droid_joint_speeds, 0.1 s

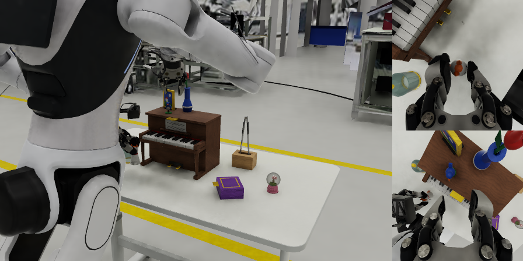R joints -22 -66 20 -112 -39 42 86, 394 12 291, 35 25 -90, 58 -81 0, 40. L joints 72 -33 -24 -117 56 8 -22, 268 93 97, 42 -57 -71, -81 -59 0, 27. Camera -658 -730 565, 81 50 -31, 52 -85 0

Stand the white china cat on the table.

[0.05, -0.11, -0.05, 0.08, -0.04, 0.04, 0.03, 0.67, 0.02, -0.06, 0.02, 0.13, 0.03, -0.03, 0.09, 0.88]
